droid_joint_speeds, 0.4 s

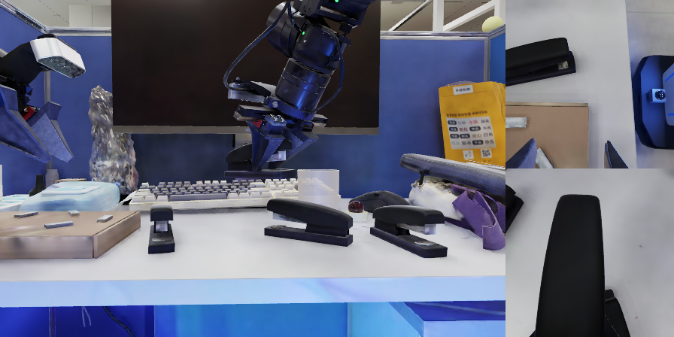R joints 29 116 96 -34 -7 -12, 443 -20 104, 40 37 -84, 69 -72 1, 31. L joints 7 107 85 -70 43 95, 348 226 118, 1 -70 -71, -100 -4 2, 45. Camera -32 -5 117, 100 1 -4, 1 -100 0

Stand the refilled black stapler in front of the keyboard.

[0.13, 0.94, 1.32, -0.44, 0.66, 0.95, 1.00, 0.00, 0.00, 0.00, 0.00, 0.00, 0.00, 0.48]
